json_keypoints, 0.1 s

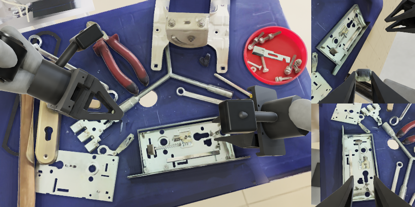R 401 -39 126, -5 72 -69, 99 12 6, 27. L 416 138 159, -24 -77 -59, -25 -54 81, 21. Camera 292 30 674, 26 7 -96, 5 -100 -6
{"right": {"points": [407.1, -125.8, 209.2, 378.1, -41.9, 125.1, 424.3, -36.1, 127.8]}, "left": {"points": [444.3, 230.4, 229.3, 410.6, 126.8, 175.0, 420.7, 148.6, 142.3]}}

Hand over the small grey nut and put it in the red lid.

{"right": {"points": [413.0, -149.9, 209.7, 380.9, -52.7, 141.7, 433.6, -48.4, 143.5]}, "left": {"points": [442.3, 217.4, 216.2, 415.5, 109.6, 169.7, 419.3, 118.2, 152.1]}}
